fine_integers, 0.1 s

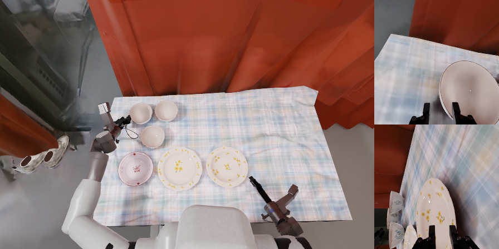R 282 -271 75, 86 34 -38, -27 -35 -90, 20. L 624 367 101, 79 -13 -60, 8 -95 31, 31. Camera 59 51 1141, 45 -1 -90, -2 -100 0
28167,-27098,7503,-18458,9676,-9028,1962,62439,36708,10086,25899,2980,12628,3102

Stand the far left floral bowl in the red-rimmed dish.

28153,-27098,7486,-18456,9684,-9012,2006,63867,36639,10430,26039,2669,12850,3240
